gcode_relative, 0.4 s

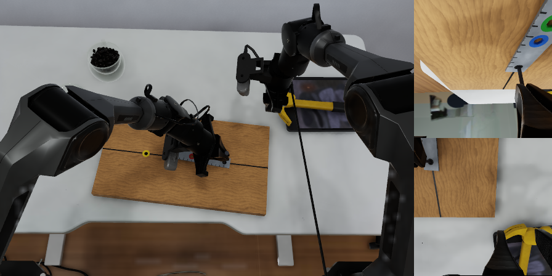R 431 -191 121, 0 -1 -100, 99 -11 0, 44. L 306 -79 64, -7 -63 -77, 99 -10 0, 3. Camera -10 -8 844, 42 -4 -91, -1 -100 4

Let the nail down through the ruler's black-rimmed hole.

T1 G91 G1 X0.0 Y0.0 Z0.0 A0.0 B0.0 C0.0 S45.2
T2 G91 G1 X0.2 Y-0.3 Z-0.3 A0.0 B0.0 C0.0 S0.0
